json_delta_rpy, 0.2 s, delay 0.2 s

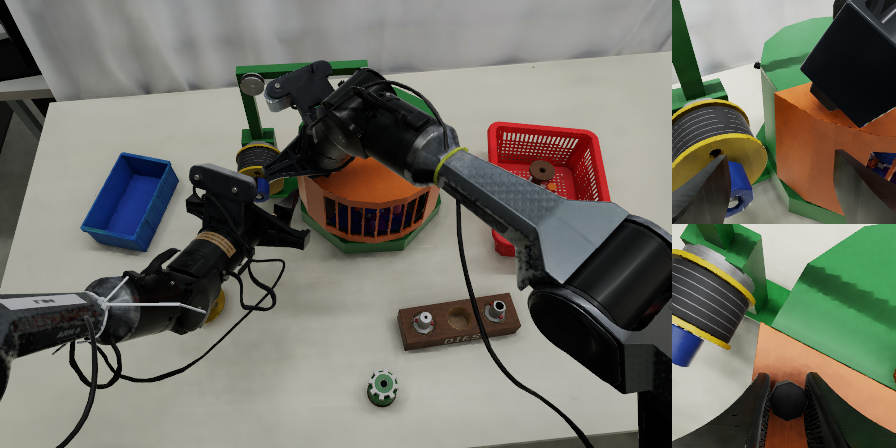R 420 42 174, 43 22 -87, 47 -88 0, 17. L 377 103 155, 85 -36 -38, -37 -93 3, 53. Camera -6 8 716, 51 1 -86, -1 -100 -2

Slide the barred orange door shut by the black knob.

{"right": {"position": {"x": 0.5, "y": 0.6, "z": -1.6}, "rotation": {"roll": 0.1, "pitch": 0.0, "yaw": 0.2}, "grip": 0.41}, "left": {"grip": 0.54}}
